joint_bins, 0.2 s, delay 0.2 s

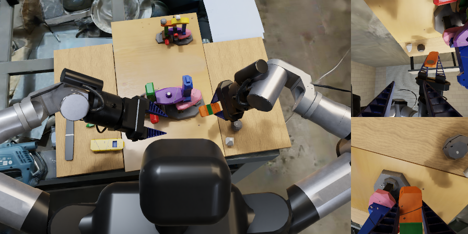R joints -78 -82 56 -119 -101 69 38, 359 -147 95, 17 29 -94, -92 -29 -26, 34. L joints -98 90 -82 -127 146 39 -32, 278 18 183, -3 -76 -64, 100 -7 4, 49. Camera -9 -1 1063, 33 -2 -94, -2 -100 1

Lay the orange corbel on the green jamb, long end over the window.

130 139 116 112 131 130 182 59 128 129 128 128 128 129 128 124
